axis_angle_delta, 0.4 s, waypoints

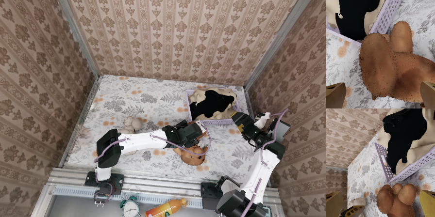R 282 -335 277, 78 40 -48, -16 -61 -77, 82. L 257 -126 167, 59 -37 -72, -75 -58 -31, 79. Camera -115 -4 962, 54 3 -84, 9 -100 1

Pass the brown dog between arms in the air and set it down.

right position: 0.0 0.0 0.0; rotation: -0.71 0.70 0.06 0.1; gripper: 8.2
left position: 0.7 -0.5 0.1; rotation: -0.53 -0.56 0.63 3.0; gripper: 8.0
